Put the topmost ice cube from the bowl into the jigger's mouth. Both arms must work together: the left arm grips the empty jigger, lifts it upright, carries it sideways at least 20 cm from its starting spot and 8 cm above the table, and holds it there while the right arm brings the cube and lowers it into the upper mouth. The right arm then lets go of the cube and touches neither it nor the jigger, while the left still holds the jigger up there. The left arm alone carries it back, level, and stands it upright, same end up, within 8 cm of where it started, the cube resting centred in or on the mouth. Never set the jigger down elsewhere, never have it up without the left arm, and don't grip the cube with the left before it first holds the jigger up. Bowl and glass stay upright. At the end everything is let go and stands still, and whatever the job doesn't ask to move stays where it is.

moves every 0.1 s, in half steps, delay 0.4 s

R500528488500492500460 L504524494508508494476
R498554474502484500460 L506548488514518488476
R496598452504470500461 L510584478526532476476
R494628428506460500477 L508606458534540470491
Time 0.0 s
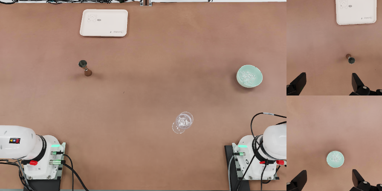C571 R653639403498600492599501486088e640592293 L387635396500600505600501493089e374587275

R492644406506452500492 L504618442538544466500
R490650390508450498500 L506620428542546464500
R490650386508448498500 L512620426544548464500
R490650386510448496500 L516618430544548464500
R490650390510446496500 L520618436544546464500
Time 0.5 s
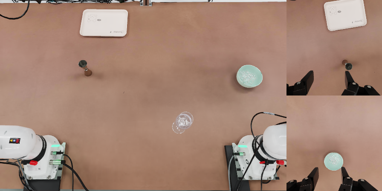C571 R653654401497600492600503499048e639590288 L390648398512598515597492477065e373587269

R492648394510446498500 L522616442544546464500
R492646398510446498500 L524614446544546464500
R494644402510448498500 L524610450544546466500
R496632410510450498500 L524608454544546466500
R496622416508454498500 L522608460544546466500
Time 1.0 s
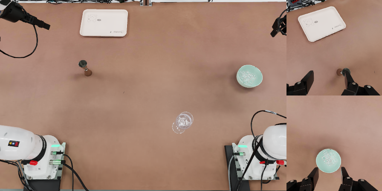C571 R651685385498600494595503530048e639587274 L391672390541586530582480446064e367588254

R496596430508460498500 L520614468542546466500
R496578442508466498500 L520622472542548466500
R496550460508474498500 L514624480540546470500
R498532472506480498500 L508626488538544474500e629526750
R500512484504486498500 L502616502532538482500
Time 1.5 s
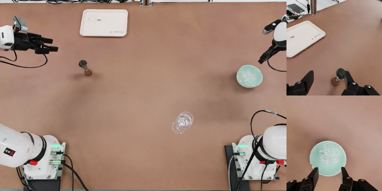C571 R650714370499600497582503557048e639587269 L395694380569564533556481419064e358589259

R502502492504490500500 L500610510526534490500
R504496496504492500500 L498588512520526494500
R502494498504494500500 L498564512514518496500
R502494498 L498532512510510496500
R500494498 L498504512508504496500
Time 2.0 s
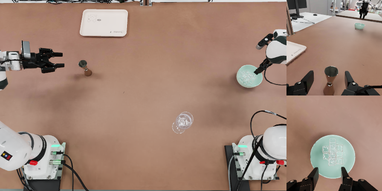C571 R649724363500600498575501566048e639587269 L399713372589538524529493405064e367590288

R500494496 L500488512508500496500
R500494496 L500482510508498496500
R500492496 L502484508508498496500
R500492496 L502484506508498496500
R500492496 L502484506506498496500
